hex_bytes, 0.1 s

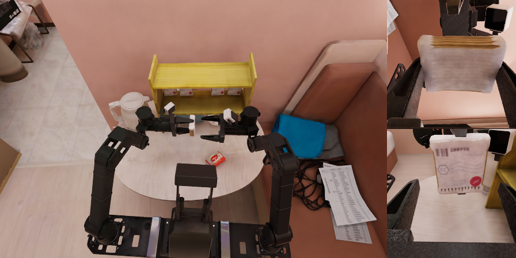R 28 768 540, -100 2 7, 7 -2 100, 85. L -22 761 540, 100 -1 -6, -1 -100 -10, 73. Camera 1010, -1 82 57, 100 2 0

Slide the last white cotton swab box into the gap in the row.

7FC80F83B7F87EF7F02378008008007FD7FF812ACF
